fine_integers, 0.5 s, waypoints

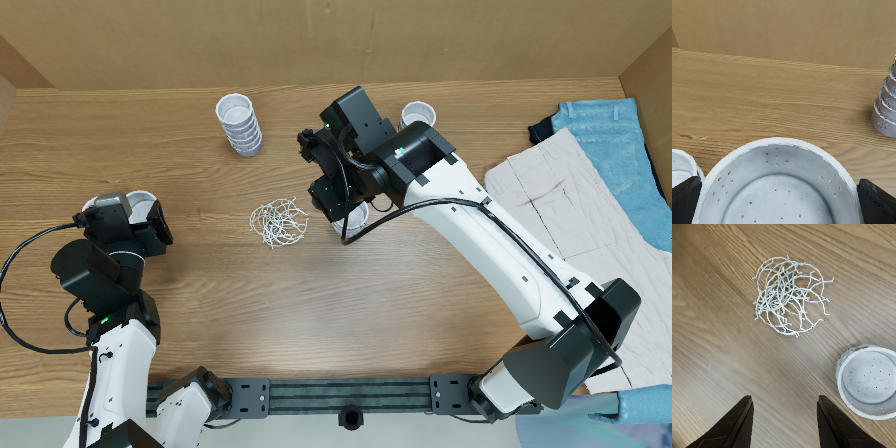R 323 41 230, 15 44 -88, 67 -70 -24, 31. L 329 384 175, 93 17 -34, 17 -98 -1, 74. Camera 75 32 801, 33 -2 -94, -2 -100 1
32324,4149,23003,-25584,-9557,-4295,3099,32880,38436,17527,-24808,-2133,-17373,7423

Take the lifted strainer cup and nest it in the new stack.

31098,5983,21311,-25947,-8783,-4431,3216,30481,24271,17603,-27640,7804,-18946,6040
